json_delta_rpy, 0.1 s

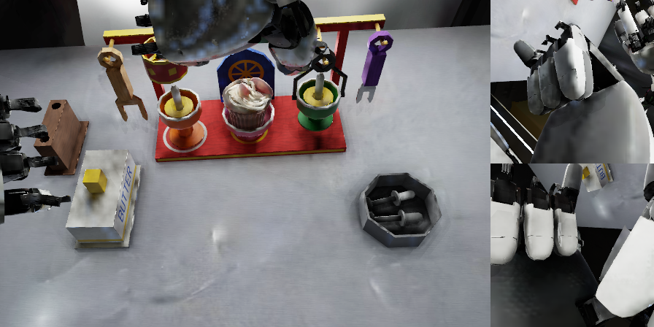R 472 37 228, 2 -1 -100, -14 -99 0, 64, tips 41 119 70, 45 29 77, 27 74 5, 40 74 -9, 51 73 -27. L 331 239 197, -17 -6 -98, 33 -94 0, 40, tips 35 -106 71, 35 -40 72, 12 -75 5, 24 -76 -10, 38 -78 -26. Camera 168 25 491, 56 3 -82, -2 -100 -5

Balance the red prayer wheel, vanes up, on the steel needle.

{"right": {"position": {"x": -4.3, "y": -7.5, "z": -0.3}, "rotation": {"roll": 0.0, "pitch": -0.3, "yaw": -0.5}, "grip": 0.73}, "left": {"grip": 0.48}}
